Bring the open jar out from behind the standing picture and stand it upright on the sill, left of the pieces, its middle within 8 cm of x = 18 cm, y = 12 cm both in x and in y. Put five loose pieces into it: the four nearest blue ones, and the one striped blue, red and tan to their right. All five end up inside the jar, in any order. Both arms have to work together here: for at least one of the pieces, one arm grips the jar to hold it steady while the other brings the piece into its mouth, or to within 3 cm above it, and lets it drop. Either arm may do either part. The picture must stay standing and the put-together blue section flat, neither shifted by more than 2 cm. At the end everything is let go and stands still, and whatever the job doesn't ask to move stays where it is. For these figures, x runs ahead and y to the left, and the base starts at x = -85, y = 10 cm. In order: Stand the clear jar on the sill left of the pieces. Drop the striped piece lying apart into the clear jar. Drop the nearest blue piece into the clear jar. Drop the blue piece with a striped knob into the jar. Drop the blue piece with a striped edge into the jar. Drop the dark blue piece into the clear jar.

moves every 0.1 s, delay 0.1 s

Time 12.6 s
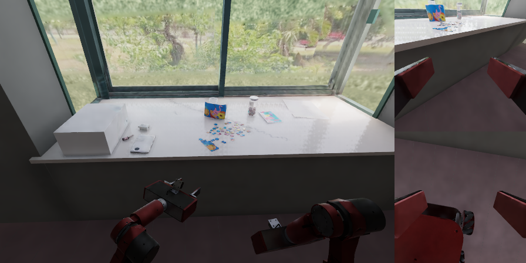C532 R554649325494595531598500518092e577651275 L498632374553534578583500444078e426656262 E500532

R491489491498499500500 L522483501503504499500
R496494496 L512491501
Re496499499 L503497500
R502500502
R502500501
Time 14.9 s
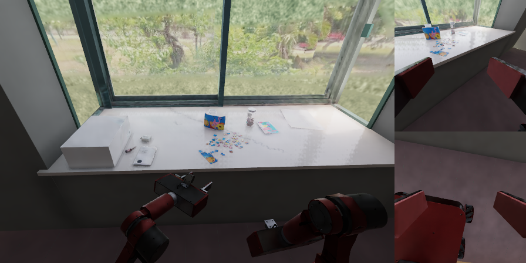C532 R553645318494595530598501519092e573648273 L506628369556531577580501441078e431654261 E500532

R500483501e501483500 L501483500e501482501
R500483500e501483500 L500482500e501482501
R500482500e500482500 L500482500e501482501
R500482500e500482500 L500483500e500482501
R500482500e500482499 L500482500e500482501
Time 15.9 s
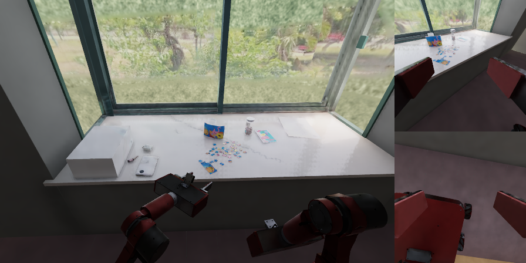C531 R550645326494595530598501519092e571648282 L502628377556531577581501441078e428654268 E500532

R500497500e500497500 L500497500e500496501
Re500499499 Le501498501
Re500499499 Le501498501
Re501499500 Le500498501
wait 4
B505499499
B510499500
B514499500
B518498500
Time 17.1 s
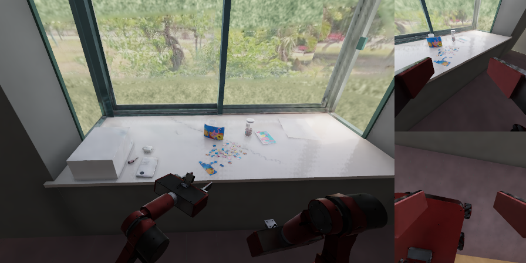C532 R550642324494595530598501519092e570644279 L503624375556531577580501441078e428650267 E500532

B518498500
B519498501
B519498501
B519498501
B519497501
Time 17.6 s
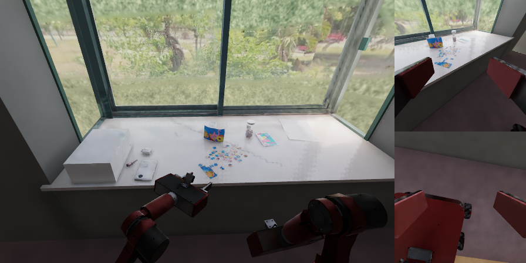C532 R555644323494595530598501520092e575647279 L507627374556531577581501441078e433653265 E500532

B519497501
B519497501
B519498501
B519498501
B519498501
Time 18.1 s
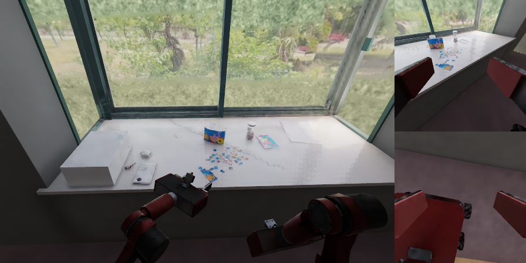C532 R551646324494595530598501519092e571649280 L503629375556531577581501441078e429655266 E500532

B519498501
B519498501
B519498501
B519498501
B519497501
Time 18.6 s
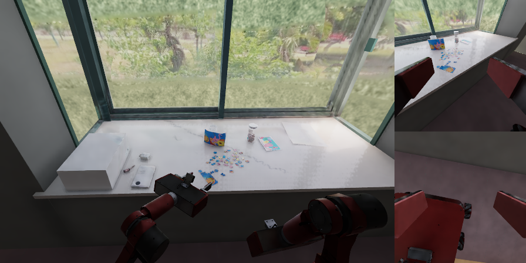C531 R548644328493595530598501520092e569647284 L500627379555531577581501442078e427653269 E500532

B519497501
B519497501
B519498501
B519498501
B519498501
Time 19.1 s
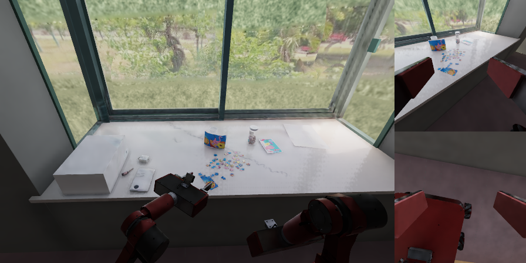C532 R551645324494595530598501520092e571648280 L503628375556531577581501441078e429654266 E500532

B519498501
B519498501
B518498501
B518498501
B518498501
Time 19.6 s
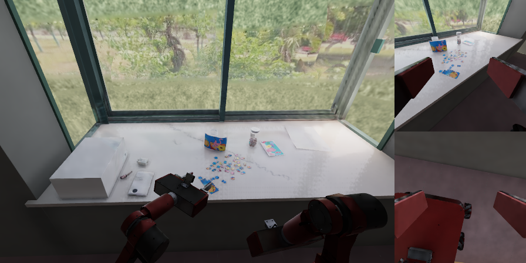C531 R552646324494595530598501519092e572649280 L504629375556531577581501441078e430655266 E500532

B519497501
B519497501
B519497501
B519498501
B519498501
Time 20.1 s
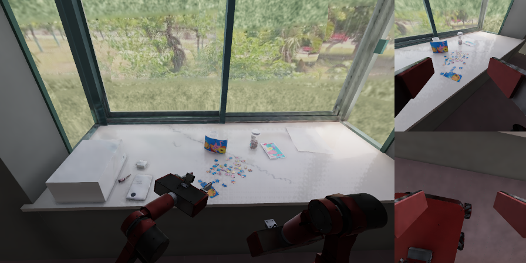C531 R552645323493595530598501520092e572648279 L504628374556531577581501441078e430654265 E500532

B519498501
B519498501
B519498501
B519498501
B519498501
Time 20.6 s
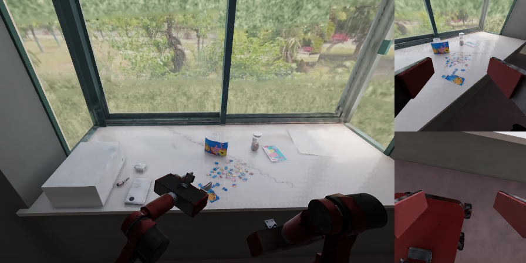C531 R553642329493595530598501521092e575645285 L505625379555531578582501442078e432651269 E500532

B519498501
B519497501
B519497501
B519497501
B519498501
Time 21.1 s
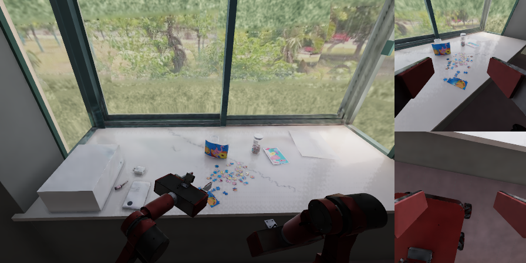C532 R550647324493595530598501521092e571649280 L502629375555531578582501442078e429655265 E500532

B519498501
B519498501
B519498501
B519498501
B519498501
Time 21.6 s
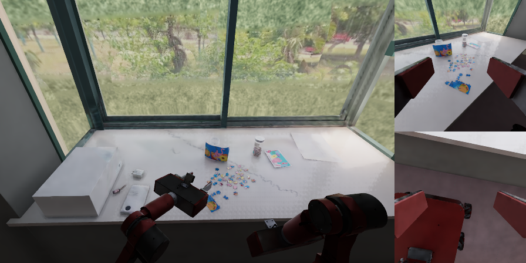C531 R547644327494595530598501519092e568647283 L499627378556531577581501441078e426653269 E500532

B519498501
B519498501
B519497501
B519497501
B519497501
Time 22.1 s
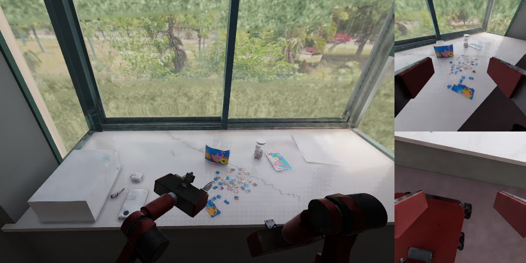C532 R553647323494595530598501519092e573649279 L505629374556531577581501441078e431655265 E500532

B519498501
B518498501
B518498502
B518498502
B519498501
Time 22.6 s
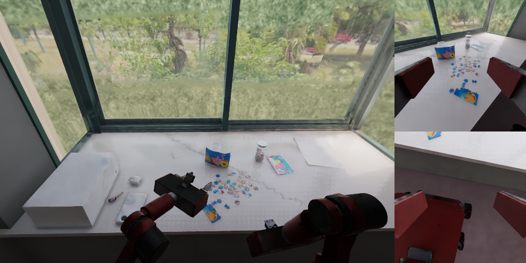C532 R549649325494595530598501519092e570651280 L501631376556531577581501441078e427657267 E500532

B519498501
B519498501
B519498501
B519497501
B519497501
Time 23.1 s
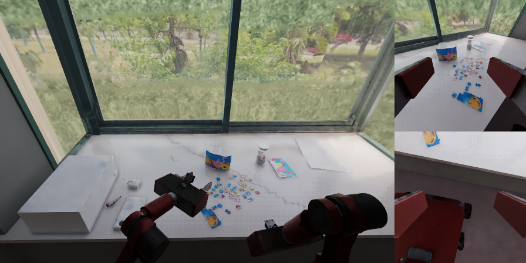C531 R550645322493595530598501520092e571647278 L501627372555531577581501442078e428653263 E500532

B519497501
B519498501
B519498501
B519498501
B519498501
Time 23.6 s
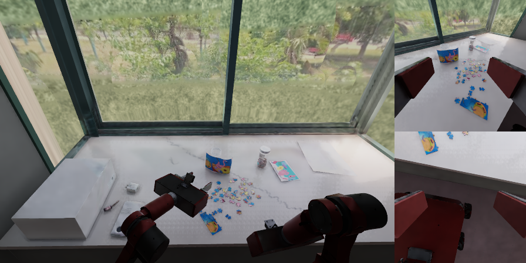C532 R554651323493595530598501521092e575653279 L506633373555531578581501442078e433659263 E500532

B519498501
B519498501
B519498501
B519497501
B519497501
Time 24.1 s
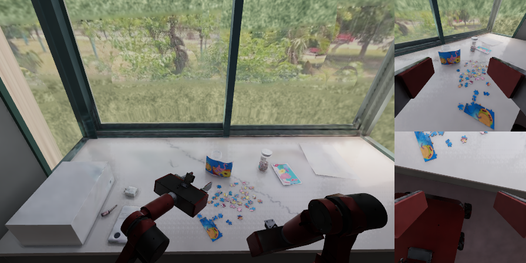C532 R553645324494595530598501519092e573647280 L505627375556531577581501441078e431653266 E500532

B519497501
B519498501
B519498501
B519498501
B518498501
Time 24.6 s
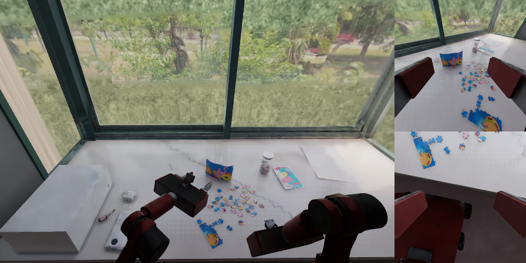C531 R552643324493595530598501520092e573646280 L504626375555531577581501441078e431652265 E500532

B518498501
B519498501
B519498501
B519498501
B519497501
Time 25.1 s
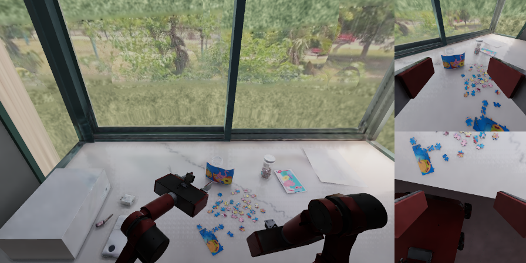C531 R553643321494595530598501519092e574645277 L505625372556531577581501441078e431651263 E500532

B519497501
B519497501
B519498501
B519498502
B519498502
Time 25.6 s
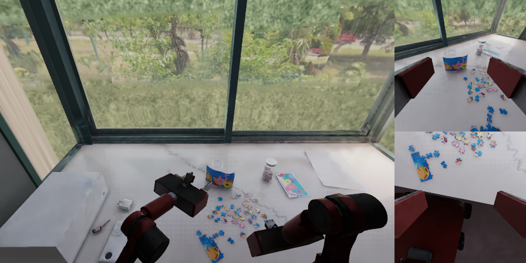C532 R552647323494595530598501519092e572649279 L504630374556531577581501441078e430656265 E500532

B519498501
B519498501
B519498501
B519498501
B519497501
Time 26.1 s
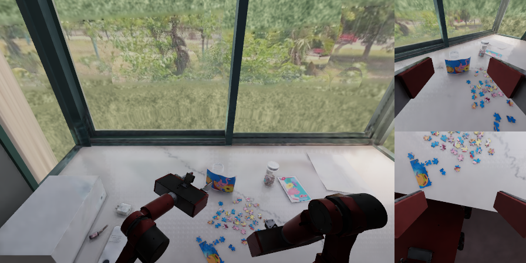C531 R552651325494595530598501519092e572654281 L504634376556531577581501441078e430660267 E500532

B514498501
B509498501
hold
hold
hold
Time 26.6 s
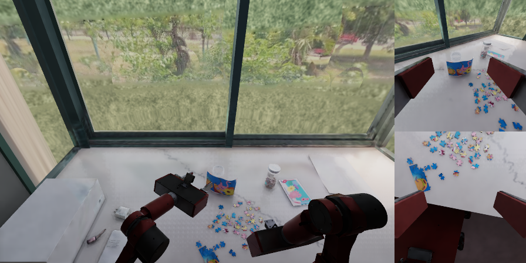C531 R552644323494595530598501519092e572646279 L505627374556531577580501441078e430652267 E500532

hold
L506506512
L512513524
L519520538
L524524548
L523524545
L520520541
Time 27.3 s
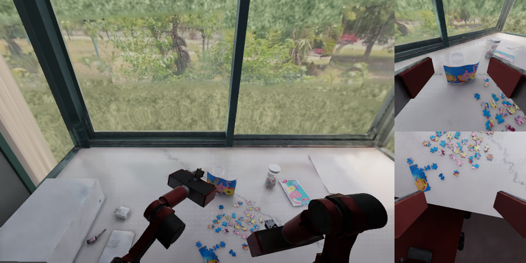C531 R552644323494595530598501519092e572646279 L514637392556531576580502440078e433648275 E500532

L515514531
L510507520
L505503510
L501499503
L500499500
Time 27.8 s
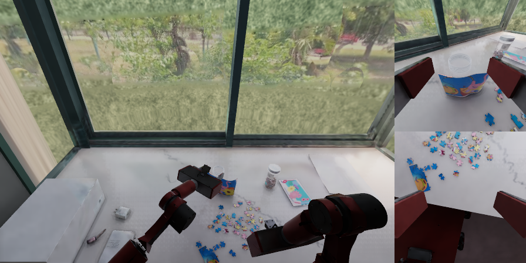C531 R552644323494595530598501519092e572646279 L520643403557531576580502440078e437642283 E500532

hold
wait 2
L504503506499500500500
L507507511
L510506515
L513508517
